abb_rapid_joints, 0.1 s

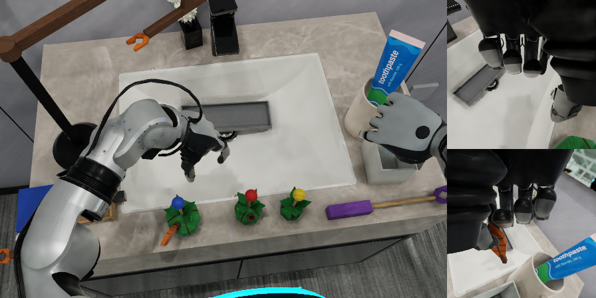R joints -36 -91 26 4 -38 -42 4, 322 -231 152, 34 -18 -92, -59 -81 -6, 5, tips -6 -88 145, -9 -109 143, 6 -80 107, 19 -83 99, 33 -86 91. L joints -78 37 -58 34 13 -30 -55, 333 42 78, -28 9 -96, 54 -81 -24, 54, tips -10 59 148, -12 129 145, 7 78 106, 19 80 98, 33 85 91. Camera 76 30 669, 44 -4 -90, -8 -100 0
T_ROB_R: MoveAbsJ [-36.4,-91.4,26.0,3.8,-38.5,-42.2,4.4], vmax, fine, tool0;
T_ROB_R: g_MoveTo 5.0;
T_ROB_R: Set_thumb [-5.5,-88.4,144.6];
T_ROB_R: Set_index [-9.4,-109.4,143.4];
T_ROB_R: Set_middle [5.9,-80.4,106.7];
T_ROB_R: Set_ring [19.4,-83.0,98.6];
T_ROB_R: Set_little [33.2,-86.4,91.3];
T_ROB_L: MoveAbsJ [-77.6,37.4,-58.0,33.7,13.5,-30.1,-54.7], vmax, fine, tool0;
T_ROB_L: g_MoveTo 53.9;
T_ROB_L: Set_thumb [-10.0,58.8,148.4];
T_ROB_L: Set_index [-12.1,128.6,145.1];
T_ROB_L: Set_middle [6.7,77.7,106.0];
T_ROB_L: Set_ring [19.0,80.1,97.9];
T_ROB_L: Set_little [32.9,84.8,90.7];

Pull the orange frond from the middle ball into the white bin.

T_ROB_R: MoveAbsJ [-30.6,-89.5,27.4,5.4,-44.7,-30.4,3.9], vmax, fine, tool0;
T_ROB_R: g_MoveTo 0.0;
T_ROB_R: Set_thumb [-5.8,-87.6,145.0];
T_ROB_R: Set_index [-9.5,-110.0,143.7];
T_ROB_L: MoveAbsJ [-75.2,51.3,-56.0,6.4,21.2,-0.7,-57.8], vmax, fine, tool0;
T_ROB_L: g_MoveTo 39.1;
T_ROB_L: Set_thumb [-8.2,65.3,148.1];
T_ROB_L: Set_index [-10.5,122.9,145.4];
